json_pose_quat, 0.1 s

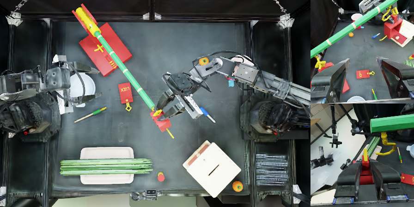R 1 -20 320, -63 72 -29, 78 55 -30, 12. L 94 155 342, 13 -86 -50, -99 -14 -1, 56. Camera -6 4 1005, 6 -2 -100, 0 -100 2
{"right": {"position": [0.001, -0.020, 0.320], "rotation": [0.573, -0.446, -0.669, -0.157], "gripper": 0.012}, "left": {"position": [0.094, 0.155, 0.342], "rotation": [0.327, 0.653, -0.568, 0.380], "gripper": 0.056}}

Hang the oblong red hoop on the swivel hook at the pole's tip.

{"right": {"position": [0.007, -0.015, 0.321], "rotation": [0.570, -0.443, -0.675, -0.154], "gripper": 0.000}, "left": {"position": [0.094, 0.156, 0.342], "rotation": [0.326, 0.652, -0.569, 0.380]}}
